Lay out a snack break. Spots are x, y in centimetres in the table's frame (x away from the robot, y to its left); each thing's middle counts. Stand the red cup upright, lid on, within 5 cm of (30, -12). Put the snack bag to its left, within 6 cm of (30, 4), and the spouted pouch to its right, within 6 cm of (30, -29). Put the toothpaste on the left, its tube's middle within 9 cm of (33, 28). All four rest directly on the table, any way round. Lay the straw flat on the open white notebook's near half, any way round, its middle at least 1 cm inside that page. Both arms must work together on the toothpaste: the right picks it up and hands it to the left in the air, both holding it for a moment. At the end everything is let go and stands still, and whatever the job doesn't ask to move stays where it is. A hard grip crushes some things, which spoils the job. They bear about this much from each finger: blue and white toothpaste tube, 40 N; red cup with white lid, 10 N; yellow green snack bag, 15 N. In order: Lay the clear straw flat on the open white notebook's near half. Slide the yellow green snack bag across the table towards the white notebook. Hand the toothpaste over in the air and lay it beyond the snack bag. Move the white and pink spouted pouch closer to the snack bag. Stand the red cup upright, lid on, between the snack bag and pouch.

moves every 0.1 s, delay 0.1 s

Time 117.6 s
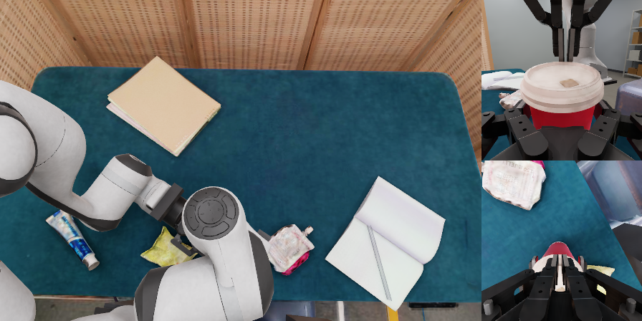C567 R490679273500600500445500417006e532557179 L488693276583503444444499417074e415576283

hold
Re500500501
Re500499502
hold
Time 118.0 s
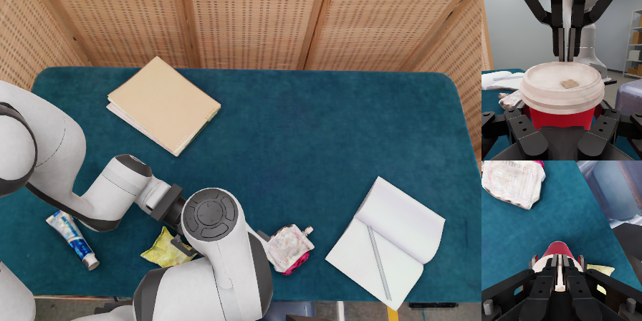C567 R490679273500600501445500417006e531558178 L488693275583503444444499417074e415576283

hold
L499499501
R502501500 L498497502
R502502500 L496495503
R502502500 L495493504
R502503500 L496492503
R502503500 L497492501
R502504500 L498493500
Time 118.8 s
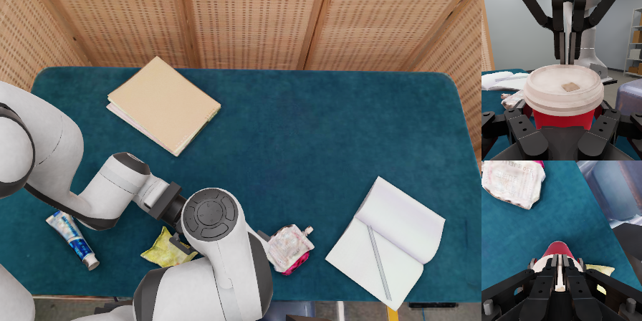C567 R490679273500600501445500417006e531558178 L487692276583504445445500417074e415575282

R502504500 L498494500
R502504500 L498494500
R502504500 L499495500
R502504500 L499495500
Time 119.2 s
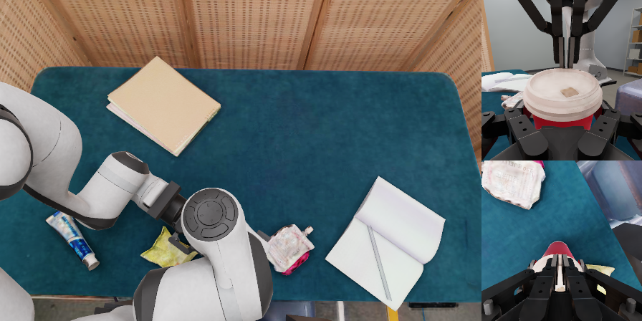C567 R490679273500600500445500417006e531558178 L487691276583504445445500417074e415574281

R501504500 L499495501
R501504500e496501501 L499495501
R501504500e495501501 L499495501
R501504500 L499496501
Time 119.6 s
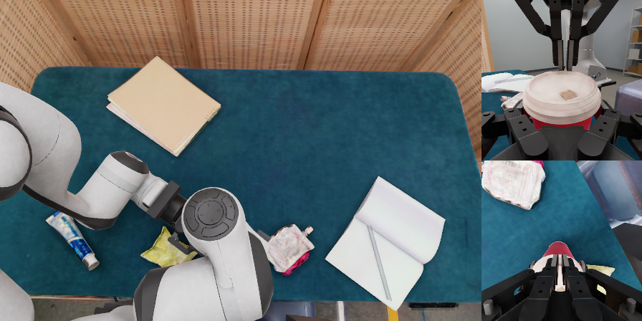C567 R490679273500600500444500417006e531558178 L487690276583504444444500417074e415573280

R500500500 L500500500500500500500
hold
R500499500
R500498499
R501497499
R501497498
R501497498
R501497498
R501497498
R501497498 L500499501
R501498499
L500499502
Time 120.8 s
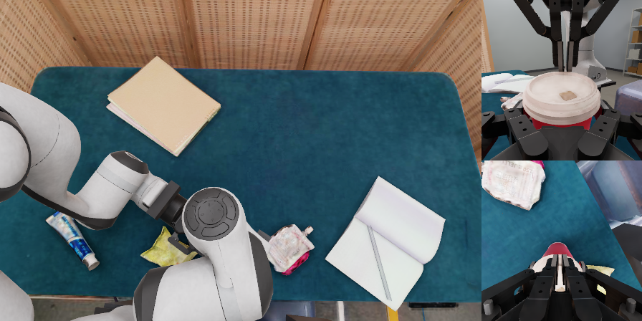C567 R490679273500600500445500417006e531558178 L487690276583504444444500417074e415573280

R501499501 L500499502
L500498501
L500498501
L500497501
L499497501
L499496501
Re496504494 L499496501
Re496504494 L499495501
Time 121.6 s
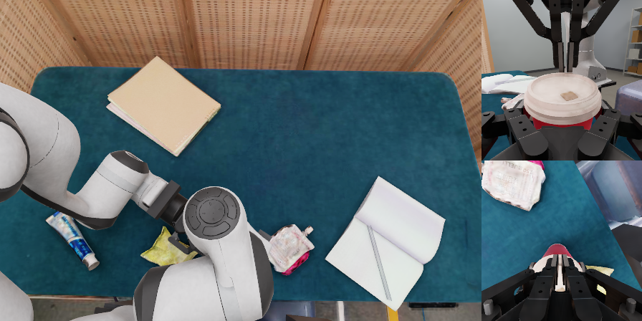C567 R490679273500600500445500417006e531558177 L487690276583504444444501417074e415573280

L500495501
L500495501
L500495501
L500495501
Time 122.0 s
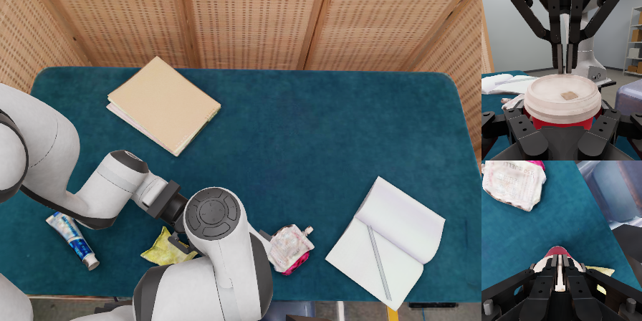C567 R491679273500600500445500417006e530559176 L487689276583505444444501417074e415572279

L500495501
L500496501
L500496501
L500496501
L500496502
L500496502
L500496502
L500496501
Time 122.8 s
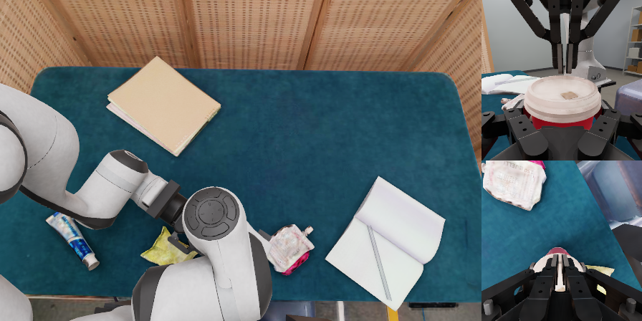C567 R491679273500600500445500417006e529559176 L487689276583505444444501417074e415572279

L500497501
L500497501
L500498501
L500498501
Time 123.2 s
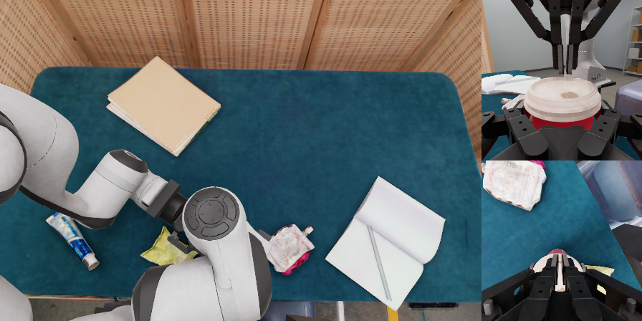C567 R491679273500600500445500417006e530559176 L487689276583505444444501417074e415572279

L500498501
L500498501
L500498501
L500498501
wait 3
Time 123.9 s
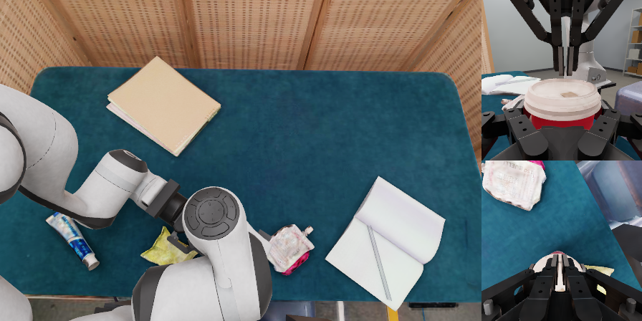C567 R490679273500600500445500416006e530559176 L487688276583504444444500417074e415572279

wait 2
R500499500
R500498500
R500494500
R500491500
R502488499 L501499500
R505487499 L501498499
R508489497 L503497499
R510491495 L504497498
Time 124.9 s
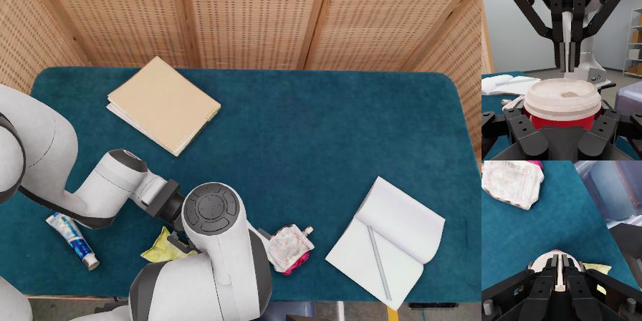C567 R490677273499600498444498417006e530559175 L487688276583504444444500417074e415571279

R511493493 L506497496
R512495492 L508497495
R514497491 L511498493
R516499490e507513475 L513499492
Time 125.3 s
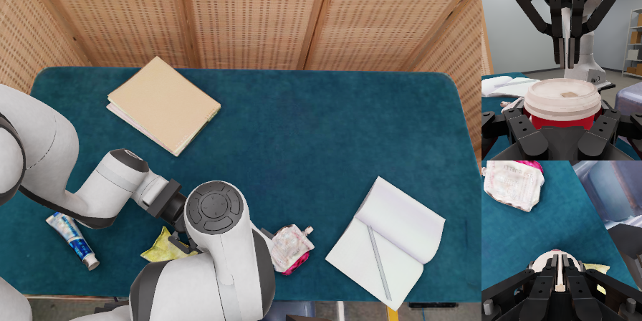C567 R491675272499600498444498417006e530561173 L488687276583504444444501417074e416571278

R516499490e507513475 L514500491
R516499491 L514502490
R514499491503500499494 L514504490
R513499492503500500514 L515505490502500502500
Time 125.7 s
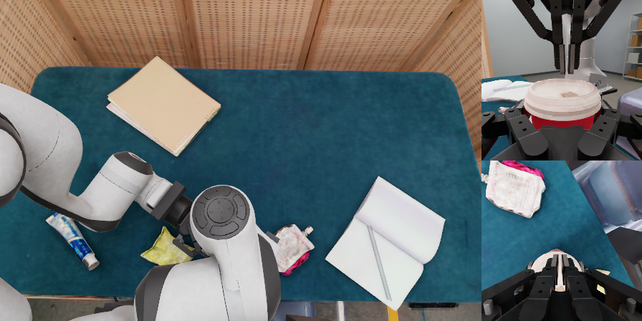C567 R494675271500600498445498417005e531562170 L491685274583502444444500417074e417571278

R511499492 L515506490502500503500
R509499493 L516506489503500503500
R508501494502500500494 L514507490503500502500
R506502495502500500486 L513507490503500502500
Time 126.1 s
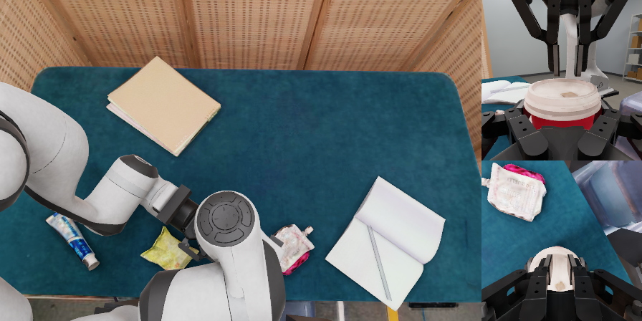C567 R495675270500600499444499417019e531564168 L494685272583501444444499417074e418570278

R506504496501500500488 L510508492503499502500
R505505496 L508509494503499502500
R505505496e500506491 L505510496504499502500
R504505496e499507490 L503511497504500502500
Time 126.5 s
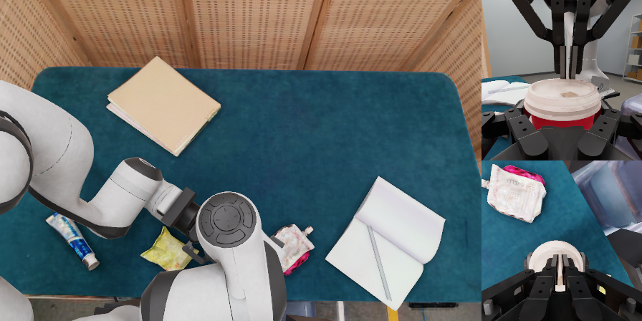C567 R496676269500600499444499417006e531564167 L496685270583502444444498417074e419570278

R505504497 L502511498504500501500
R507503499 L501510499503500501500
R508502500 L500510499503500501500
R508501501 L498511500503500501500
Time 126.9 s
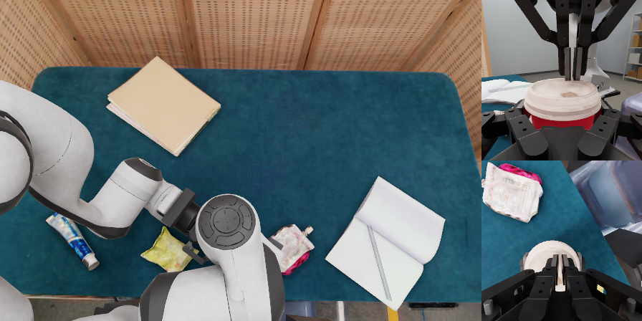C567 R495677269500600498444498417006e531564167 L496686271583503445445499417074e419570278

R507501500 L497512501503500501500
R507501500 L496512502503500501500
R507501500 L496513502
R507501500e497510487 L495513502
R507501500e496511487 L496515502503501500500
R507500500 L496517502503501500500
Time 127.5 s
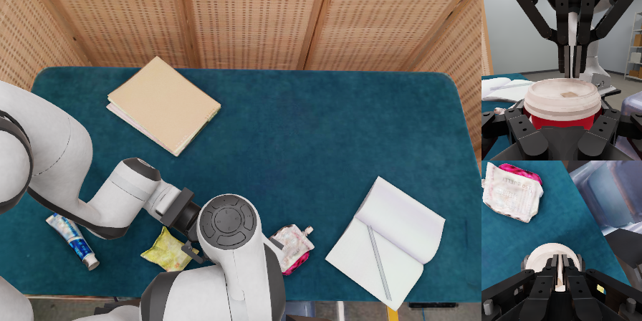C567 R495677269499600498444498417006e531564167 L496687271584503445445498416074e419570278

R506500500 L496518501503501500500
R506500500 L497519501
R505500499 L498518500
R505500499 L498517500
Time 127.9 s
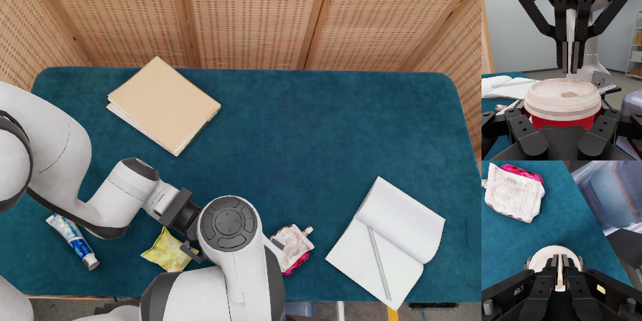C567 R496677269500600499444499417006e530565165 L495688272584504446446499416074e418571278

R505500499 L499516500
R505501499 L499515500
R505501499 L499515500
R504500499 L499514500
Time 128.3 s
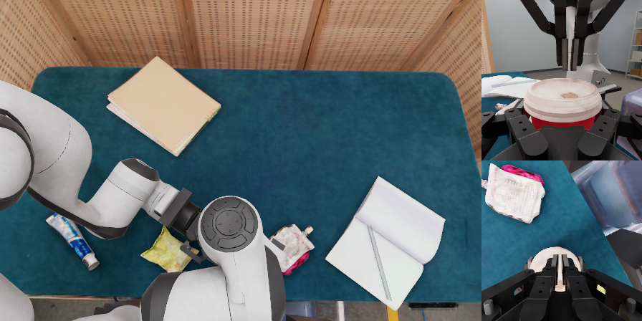C567 R496677269500600499444499417006e530566165 L495688272584504446446499416074e418571279

R503500499 L499514500
R502500499 L499514500
R502500499 L499514499
R502500499 L499514499
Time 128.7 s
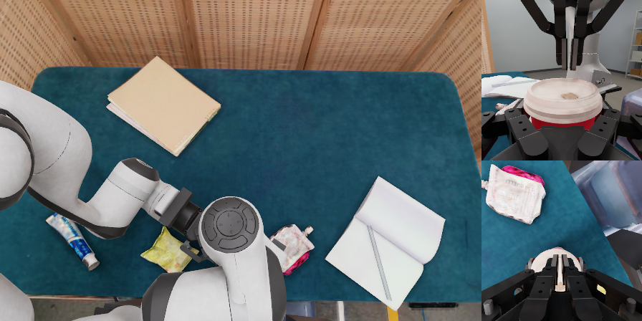C567 R496677269500600500444500417006e530566165 L494689272584504446446499416074e418571279

R502500499 L499512499
L500511499
L500510499
L500509500
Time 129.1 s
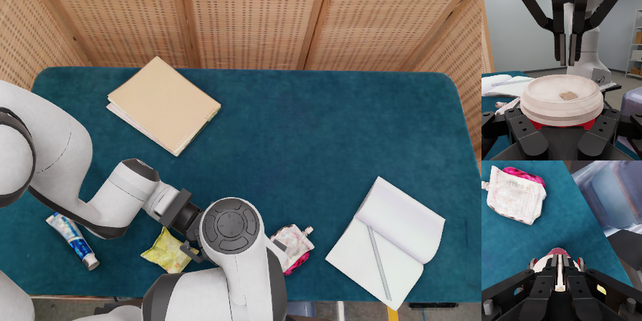C567 R497677269500600500444500417006e530567164 L494690272584504446446499416074e418572280

L500509499
L500509499
L500509499
L500509499
L500509499
L501508499
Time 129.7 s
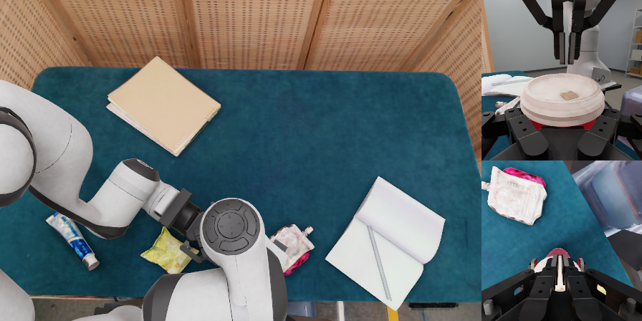C567 R497677269501600500444500417006e529567164 L494690272584504445445500416074e418573280

L501506499
L501503500
hold
hold
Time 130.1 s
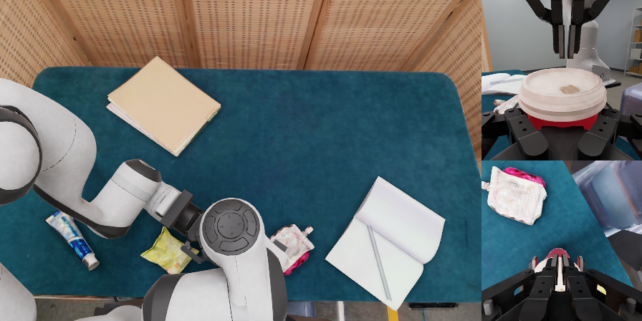C567 R497677269501600500444500417006e530567164 L494692272583504445445500417074e418574282

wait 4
L499500500
L497500501
L496500503
L494500504
L494499505
R500500501 L493498505
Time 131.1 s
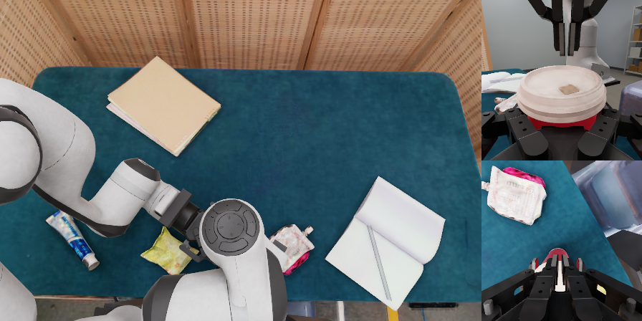C567 R497677268501600500445500417006e530567164 L493693272583506445444501417074e418574282

R499501502e495503498 L493497506
R498501504e493502501 L493496505
R497501505 L494494505
R496501509 L495492504
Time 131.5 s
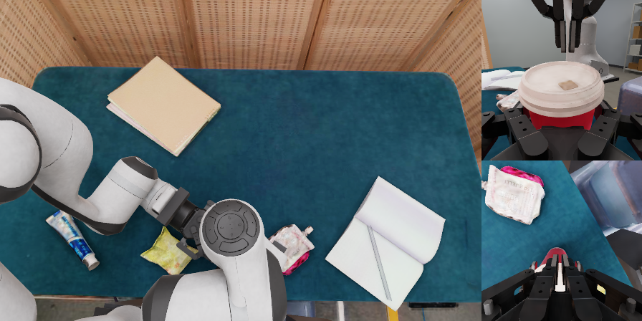C567 R496677268500600500444500417006e529567164 L491694274583507444444501417074e418574282

R495500511 L496490504498500498500
R493500513 L497490503497500498500
R491500514 L498489503497499498500
R491501514 L498490502497499499500
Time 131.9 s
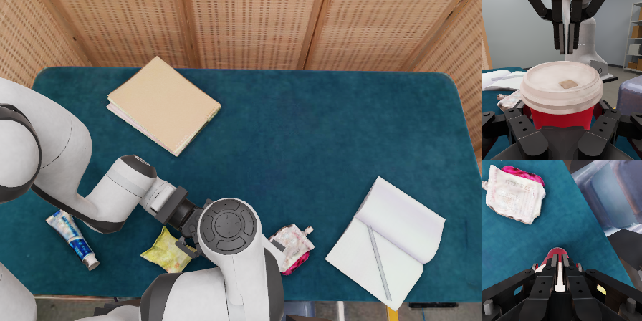C567 R496677269501600500444500417006e528567164 L491693274583507444444502417074e417574282

R492502513 L498491502
R494503512e488497511 L498491502
R495504510e489498509 L498491502
R495504510 L498491502
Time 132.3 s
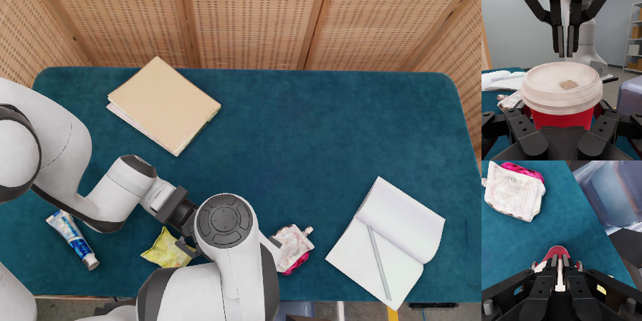C567 R495678270501600499444500417006e526566166 L491693274583506444444502417074e417574282

R496503509 L498491502
R496502509 L498492502
R496502509 L498494502
R496503510 L499496501
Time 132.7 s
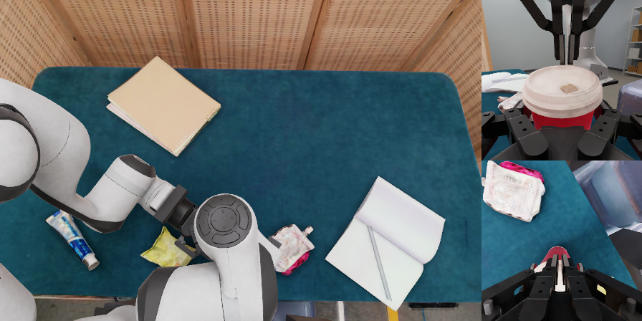C567 R495679270501600499444500417006e525566167 L490692275583504445444500417074e417574282

R496503510 L500497500
R496503509 L500498499
R496503509e491500506 L501498498
R496503508e491500506 L501499498
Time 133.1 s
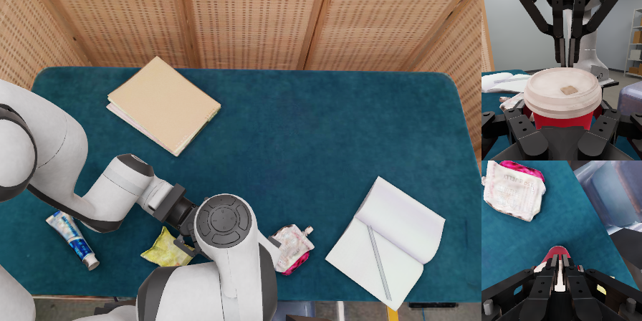C567 R495679270501600499444500417006e525566167 L490691275583504445445500417074e416574281

R496503508 L501499498
R497503507 L501499498
R497503507 L501499498
R497502507 L501499498
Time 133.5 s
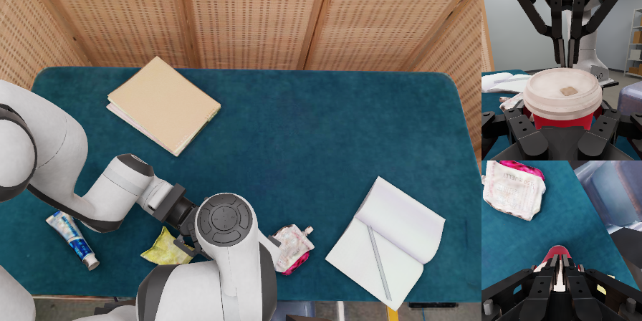C567 R495680271500600499444500417006e524566167 L490691275583504445445500417074e416574281

R497502507 L501499498
R497502507 L501499498
R497502507 L501499498
R497502507
R497502507
R497502507
R497502507
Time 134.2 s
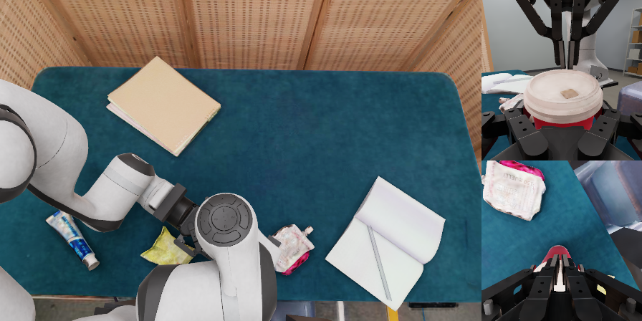C567 R495680271500600499444500417006e524567167 L490691275583504444444500417074e417574281

R497502507
R497502507
R497502507
R497502507
R497502507
R497501507 L500501501
R497499507 L499501502
R497497507 L499501502
R496496508 L499501502
R496495509 L499501502
R495495510 L499501502
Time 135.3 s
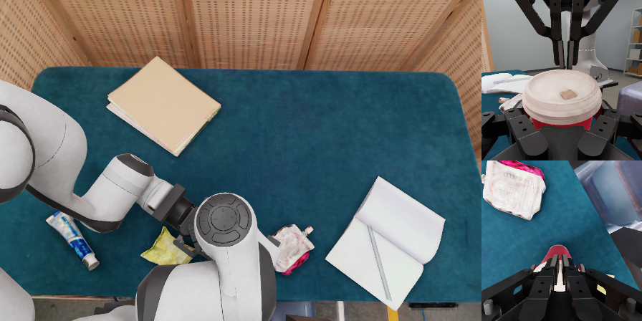C567 R494679271500600499444500417006e524567167 L490691275583504445445500417074e416573281

R495496511 L499501502
R496498510 L499501502
R496500510e488502505
R496501509e488502505
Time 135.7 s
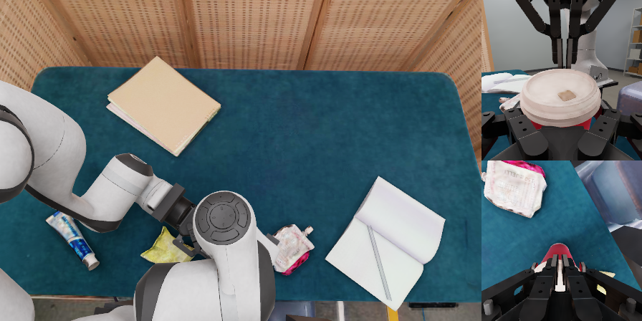C567 R494679272500600500444500417006e524567167 L490691275583504445445500417074e416573281

R497503508
R497503506
R497504505
R497505505
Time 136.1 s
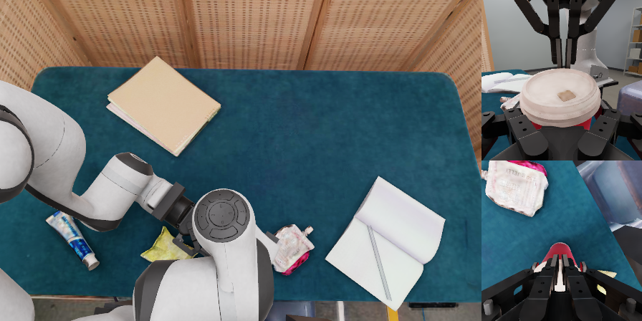C567 R494679272500600500444500417006e523567168 L489691275583505445445500417074e416573281

R497505505
R497505505
R497505505
R497505505 L501500499
R497505505 L501499499
R497505505e489504503 L501498499
R497505505e488504502 L501497499
R497505505 L501497499
R497505504 L501496498
R497505504 L501495498
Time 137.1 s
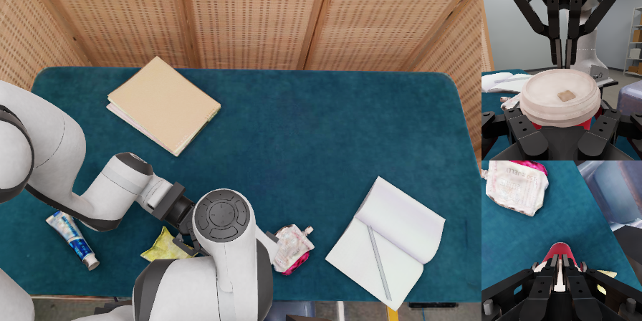C567 R494679273500600500444500417006e522568167 L489691276583505445445500417074e416573281

R497505504 L501495498
R497505504 L501494498
R497505504 L501493498
R497505504 L501493498
R497505504 L501492498
R497505504 L501492498
R497505504e488505502 L501491498
R497505504e488505502 L501491498
R497505504 L501490498
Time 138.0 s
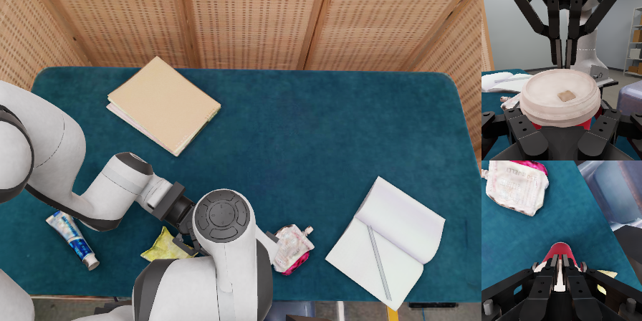C567 R494679273500600500444500417006e521568167 L489691276583505445445500417074e416573280

R497505504 L501490498
R497504504 L501490497
R497504504 L501491497
R497503504 L501491497
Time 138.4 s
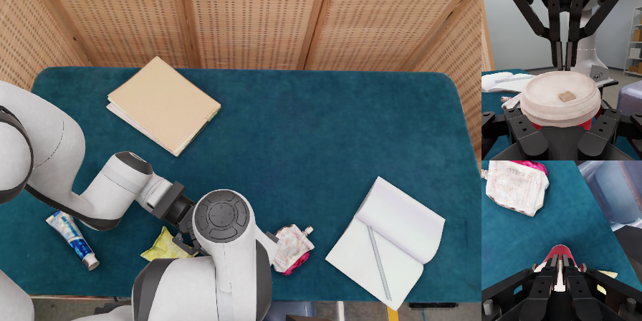C567 R494679273500600500444501417006e521569166 L489690276583505445445500417074e416573280

R497503504 L501491496
R497503504 L501491496
R497501504 L501491496
R497500504 L501491496
R497497504 L501491496
R497495504 L501492496
R497493505 L501494497
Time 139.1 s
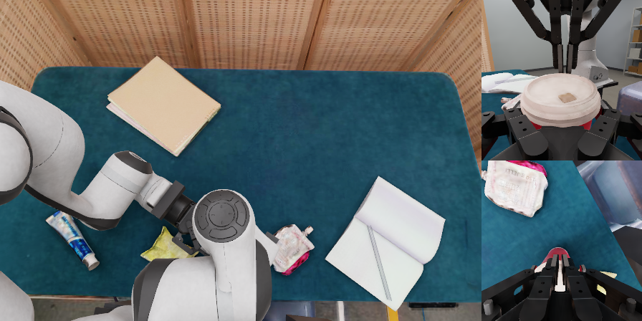C567 R494680272500600500444500417006e520569166 L489689276583505445444500417074e416572280

R496492506e492508495 L502496497
R497492507e492508496 L502497497
R497493507 L502497498
R497494508 L502498498
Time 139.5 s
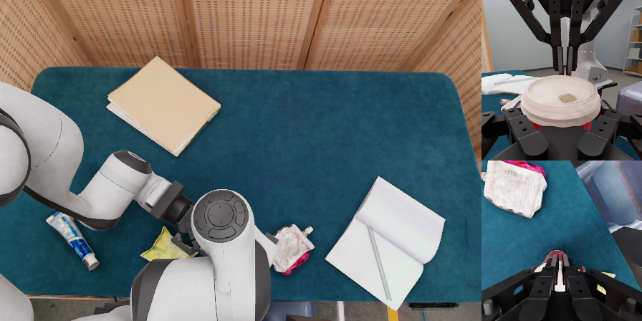C567 R494679272501600499444500417006e520570165 L489689276583505444444500417074e417571279

R497494508 L502499499
R497494508 L502499499
R497495508 L502499498
R497495508 L502499499
R497495508 L502499499
R497495508 L502499499
R497495508 L502499499
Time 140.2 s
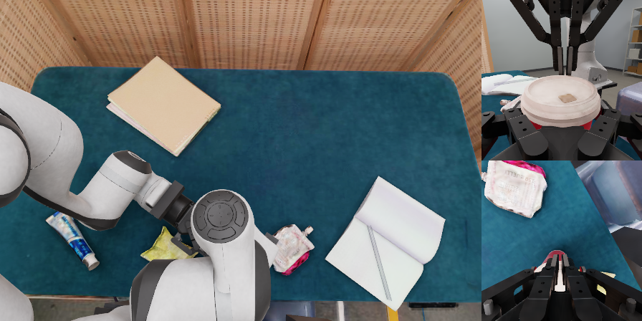C567 R494679272501600499444500417006e520570165 L489688276583505444444500417074e417571279

R497495508 L502500498
R497496507 L502500498
R496497506 L502500498
R497498505 L503500498
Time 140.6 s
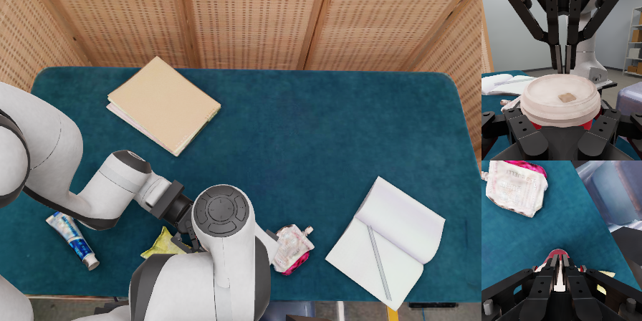C567 R494678273500600498444499417006e519571165 L489688276583505444444500417074e417571279

R497498505 L503500498
R497498505 L503500498
R497498504 L503500498
R498498503 L503500498
R500498501 L503500498
R503498499 L503500498
R506498497 L502500498
R509497494 L502501498
R513493491 L502501498
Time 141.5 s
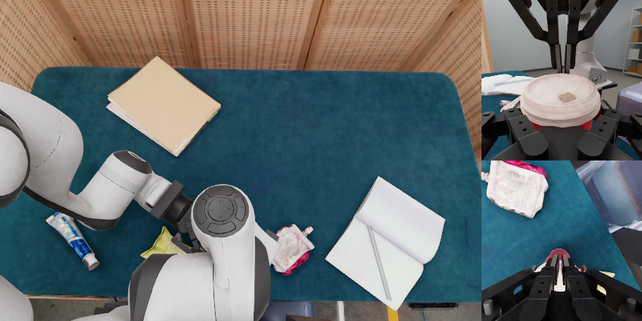C567 R494678272501600498444499417006e519572164 L489688275583505444444500417074e417571279

R517488488 L502501499
R522482485502500500540 L504502500
R527478483501499499540 L504503503
R536478490501499498540 L506504504
